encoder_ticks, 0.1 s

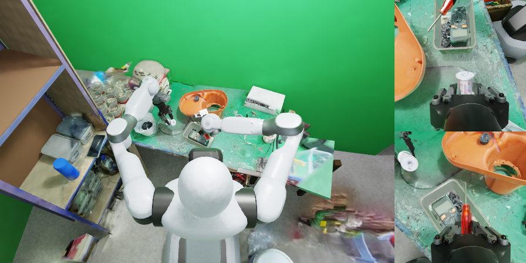R joints 31 65 -79 98 139 -30 54, 528 -13 106, 39 7 -92, 42 -90 11, 23. L joints -20 -62 58 -41 -12 -17 85, 611 202 97, -15 -28 -95, -88 48 0, 39. Camera -199 14 1310, 52 1 -85, 1 -100 -1
2400,2783,1151,3167,3624,1702,2664,23,1824,1347,2707,1581,1911,1853,3010,39

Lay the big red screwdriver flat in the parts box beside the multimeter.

2416,2772,1144,3149,3544,1596,2567,0,1824,1347,2707,1581,1911,1853,3010,0
